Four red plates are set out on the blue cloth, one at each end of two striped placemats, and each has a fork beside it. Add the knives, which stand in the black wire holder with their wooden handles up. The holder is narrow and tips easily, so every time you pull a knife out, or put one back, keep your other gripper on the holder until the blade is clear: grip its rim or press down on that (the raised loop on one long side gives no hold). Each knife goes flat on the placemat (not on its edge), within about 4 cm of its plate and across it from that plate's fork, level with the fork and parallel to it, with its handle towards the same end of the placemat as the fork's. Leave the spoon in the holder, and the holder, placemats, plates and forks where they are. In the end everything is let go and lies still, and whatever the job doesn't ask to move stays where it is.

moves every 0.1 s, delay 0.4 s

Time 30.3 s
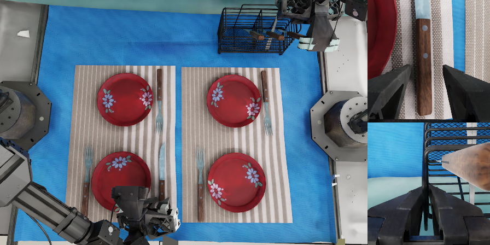C578 R581670362500598520400500500002 L492695241533582547593462501032

L494473505498500502500
L492469514497499503500
L491469525496497504500
L491473534497495506500
L494473539495494506500
L495473539494493506500
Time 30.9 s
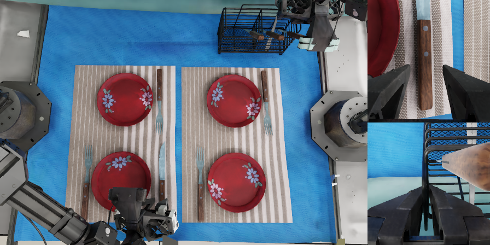C578 R581670362500598520400500500002 L490691241532582547593464501032

L500473538493492505500
L503474537492492504500
L508476536491492503500
L511477536490491502500
